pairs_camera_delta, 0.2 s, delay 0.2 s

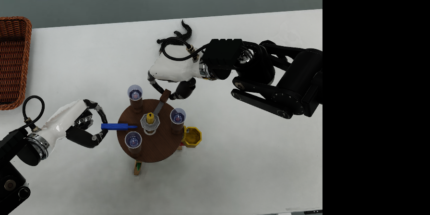R 10 -28 799, -31 76 58, -85 -49 18, 12, tips -66 120 166, -74 159 184, -68 118 134, -87 121 123, -107 124 112. L -122 41 810, 88 17 45, -4 -90 42, 10, tips 29 119 189, 31 167 198, 38 127 148, 59 132 142, 80 136 135. Camera 931, 0 -38 -93

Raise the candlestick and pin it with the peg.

R: position x=-1 y=-3 z=-3 rotation rx=+0.4 ry=-0.2 rz=+0.3 grip=-12 thumb thumb_x=+0 thumb_y=+0 thumb_z=+0 index index_x=+0 index_y=+0 index_z=+0 ring ring_x=+0 ring_y=+0 ring_z=+0 | L: position x=+2 y=+1 z=+0 rotation rx=-1.0 ry=-0.7 rz=-0.3 grip=-10 thumb thumb_x=+0 thumb_y=+0 thumb_z=+0 index index_x=+0 index_y=+1 index_z=+0 middle middle_x=+0 middle_y=+0 middle_z=+0 little little_x=+0 little_y=+0 little_z=+0
